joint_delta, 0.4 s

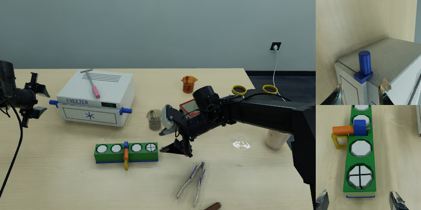R joints 22 125 93 -29 -49 -56, 414 9 72, -1 82 -57, 100 2 1, 65. L joints 16 118 97 -25 19 -67, 550 413 122, 70 -11 -70, 68 -18 71, 39. Camera -34 30 605, 76 0 -65, -1 -100 0

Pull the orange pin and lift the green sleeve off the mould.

R502518500511498502501 L402244210580391688501
